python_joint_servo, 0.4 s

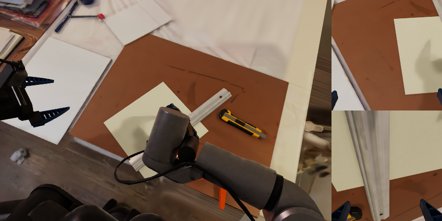R joints -121 -29 83 -96 100 -80 31, 419 86 89, 53 4 -85, 31 92 23, 74. L joints 45 58 90 -121 -55 -81 -67, 240 413 214, 76 -32 -57, -38 -93 2, 101. Camera 165 18 744, 35 20 -92, 54 -84 2
right.servo_j([-2.118, -0.502, 1.448, -1.677, 1.746, -1.404, 0.546])
right.gripper.move(0.074)
left.servo_j([0.781, 1.009, 1.573, -2.119, -0.951, -1.407, -1.172])
left.gripper.move(0.101)

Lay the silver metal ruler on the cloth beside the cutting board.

right.servo_j([-2.126, -0.424, 1.513, -1.514, 1.652, -1.390, 0.416])
right.gripper.move(0.072)
